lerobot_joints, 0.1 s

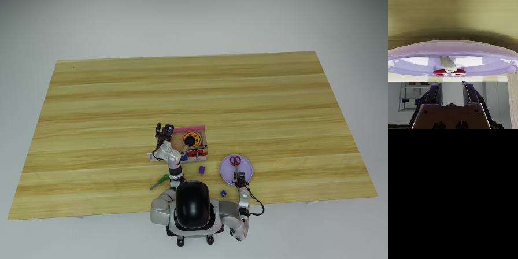R joints 20 -18 -10 4 15 7 20, 244 -258 47, 87 3 -50, -3 100 0, 23. L joints -53 -16 13 -10 95 49 -62, 422 139 337, 94 12 -31, 9 82 57, 34. Camera -110 -7 1299, 46 -1 -89, -4 -100 -1
{"right_j1.pos": 19.8, "right_j2.pos": -18.4, "right_j3.pos": -10.3, "right_j4.pos": 4.5, "right_j5.pos": 14.8, "right_j6.pos": 7.2, "right_j7.pos": 19.5, "right_grip.pos": 29, "left_j1.pos": -52.6, "left_j2.pos": -15.8, "left_j3.pos": 13.0, "left_j4.pos": -9.8, "left_j5.pos": 95.2, "left_j6.pos": 49.1, "left_j7.pos": -61.7, "left_grip.pos": 43}

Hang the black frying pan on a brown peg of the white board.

{"right_j1.pos": 19.8, "right_j2.pos": -18.4, "right_j3.pos": -10.3, "right_j4.pos": 4.5, "right_j5.pos": 14.8, "right_j6.pos": 7.2, "right_j7.pos": 19.5, "right_grip.pos": 29, "left_j1.pos": -42.9, "left_j2.pos": -9.2, "left_j3.pos": 7.4, "left_j4.pos": -16.7, "left_j5.pos": 87.7, "left_j6.pos": 37.5, "left_j7.pos": -63.4, "left_grip.pos": 42}
